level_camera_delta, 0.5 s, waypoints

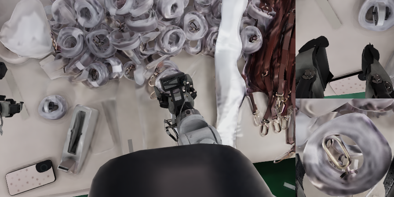R 73 909 228, -27 50 82, 95 0 31, 102. L -396 843 142, 0 97 24, 100 1 -5, 38. Camera 1007, 0 98 19, 100 0 0

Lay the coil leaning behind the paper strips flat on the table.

R439510464478439474459 L500500500500500500501
